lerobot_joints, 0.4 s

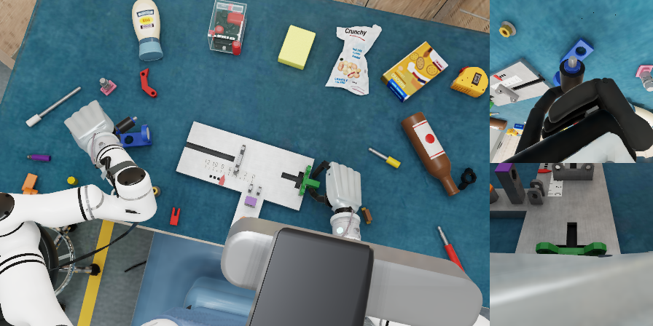R joints 26 -104 23 -93 -45 58 -34, 391 -126 30, 6 76 -65, 100 -9 -1, 23, tips -30 82 134, -35 120 133, -30 80 72, -46 83 67, -64 89 60. L joints -42 -93 -55 -104 -14 107 74, 397 346 119, 26 -35 -90, 60 79 -13, 14, tips 33 84 132, 38 115 130, 32 81 71, 49 85 65, 65 90 57. Camera 194 1 1125, 19 4 -98, 20 -98 0
{"right_j1.pos": 26.1, "right_j2.pos": -103.7, "right_j3.pos": 23.1, "right_j4.pos": -93.2, "right_j5.pos": -45.1, "right_j6.pos": 57.7, "right_j7.pos": -33.8, "right_grip.pos": 24, "right_thumb_x.pos": -30.2, "right_thumb_y.pos": 82.3, "right_thumb_z.pos": 133.8, "right_index_x.pos": -34.9, "right_index_y.pos": 120.0, "right_index_z.pos": 133.0, "right_middle_x.pos": -29.5, "right_middle_y.pos": 80.0, "right_middle_z.pos": 72.2, "right_ring_x.pos": -46.4, "right_ring_y.pos": 83.4, "right_ring_z.pos": 66.5, "right_little_x.pos": -63.7, "right_little_y.pos": 88.9, "right_little_z.pos": 60.0, "left_j1.pos": -41.8, "left_j2.pos": -92.5, "left_j3.pos": -54.9, "left_j4.pos": -103.5, "left_j5.pos": -13.8, "left_j6.pos": 107.0, "left_j7.pos": 73.8, "left_grip.pos": 15, "left_thumb_x.pos": 33.0, "left_thumb_y.pos": 84.5, "left_thumb_z.pos": 131.5, "left_index_x.pos": 38.2, "left_index_y.pos": 115.4, "left_index_z.pos": 129.6, "left_middle_x.pos": 32.0, "left_middle_y.pos": 80.5, "left_middle_z.pos": 71.3, "left_ring_x.pos": 49.1, "left_ring_y.pos": 85.4, "left_ring_z.pos": 65.2, "left_little_x.pos": 65.4, "left_little_y.pos": 90.0, "left_little_z.pos": 57.3}

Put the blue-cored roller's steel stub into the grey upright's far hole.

{"right_j1.pos": 26.1, "right_j2.pos": -103.7, "right_j3.pos": 23.1, "right_j4.pos": -93.2, "right_j5.pos": -45.1, "right_j6.pos": 57.7, "right_j7.pos": -33.8, "right_grip.pos": 29, "right_thumb_x.pos": -30.2, "right_thumb_y.pos": 82.3, "right_thumb_z.pos": 133.8, "right_index_x.pos": -34.9, "right_index_y.pos": 119.8, "right_index_z.pos": 133.0, "right_middle_x.pos": -29.5, "right_middle_y.pos": 80.0, "right_middle_z.pos": 72.2, "right_ring_x.pos": -46.4, "right_ring_y.pos": 83.4, "right_ring_z.pos": 66.5, "right_little_x.pos": -63.7, "right_little_y.pos": 88.9, "right_little_z.pos": 60.0, "left_j1.pos": -51.5, "left_j2.pos": -94.0, "left_j3.pos": -58.4, "left_j4.pos": -102.1, "left_j5.pos": -23.5, "left_j6.pos": 101.2, "left_j7.pos": 84.3, "left_grip.pos": 0, "left_thumb_x.pos": 33.0, "left_thumb_y.pos": 84.5, "left_thumb_z.pos": 131.5, "left_index_x.pos": 38.2, "left_index_y.pos": 115.4, "left_index_z.pos": 129.6, "left_middle_x.pos": 32.0, "left_middle_y.pos": 80.5, "left_middle_z.pos": 71.3, "left_ring_x.pos": 49.1, "left_ring_y.pos": 85.4, "left_ring_z.pos": 65.2, "left_little_x.pos": 65.4, "left_little_y.pos": 90.0, "left_little_z.pos": 57.3}
